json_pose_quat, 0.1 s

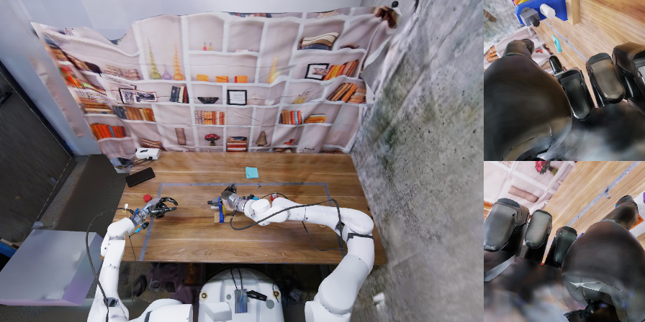R 552 41 244, 63 -16 -76, -18 -98 6, 91, tips 31 -115 241, 30 -226 240, 36 -146 143, 59 -145 137, 72 -151 119. L 522 336 187, -2 -98 -21, 82 10 -56, 28, tips -44 154 224, -43 193 222, -21 159 126, 2 160 127, 18 171 111. Camera -65 37 1289, 62 -3 -78, -2 -100 2
{"right": {"position": [0.552, 0.041, 0.244], "rotation": [0.061, 0.935, -0.074, 0.342], "gripper": 0.091, "thumb": [0.031, -0.115, 0.241], "index": [0.030, -0.226, 0.240], "middle": [0.036, -0.146, 0.143], "ring": [0.059, -0.145, 0.137], "little": [0.072, -0.151, 0.119]}, "left": {"position": [0.522, 0.336, 0.187], "rotation": [0.285, 0.369, 0.685, -0.560], "gripper": 0.028, "thumb": [-0.044, 0.154, 0.224], "index": [-0.043, 0.193, 0.222], "middle": [-0.021, 0.159, 0.126], "ring": [0.002, 0.160, 0.127], "little": [0.018, 0.171, 0.111]}}

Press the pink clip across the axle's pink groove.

{"right": {"position": [0.568, 0.011, 0.235], "rotation": [0.052, 0.944, -0.145, 0.292], "gripper": 0.094, "thumb": [0.031, -0.116, 0.241], "index": [0.031, -0.225, 0.240]}, "left": {"rotation": [0.284, 0.368, 0.685, -0.561], "gripper": 0.030, "thumb": [-0.043, 0.155, 0.224]}}
